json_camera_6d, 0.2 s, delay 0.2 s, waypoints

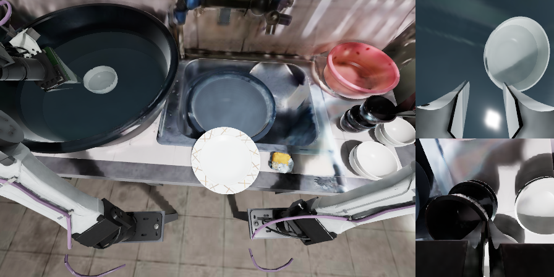R 553 -82 493, -2 -15 99, 91 41 8, 3. L -463 -195 574, 11 -33 94, 93 -29 -21, 45. Camera 752, 2 -39 -92
{"right": {"position": [0.553, -0.082, 0.493], "rotation": [0.415, -0.901, -0.126, 0.910, 0.407, 0.079], "gripper": 0.003}, "left": {"position": [-0.463, -0.195, 0.574], "rotation": [-0.340, -0.900, -0.273, 0.933, -0.288, -0.213], "gripper": 0.045}}

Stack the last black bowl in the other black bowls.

{"right": {"position": [0.553, -0.081, 0.498], "rotation": [0.421, -0.903, -0.082, 0.906, 0.416, 0.077], "gripper": 0.000}, "left": {"position": [-0.464, -0.194, 0.575], "rotation": [-0.337, -0.901, -0.275, 0.935, -0.286, -0.208], "gripper": 0.046}}
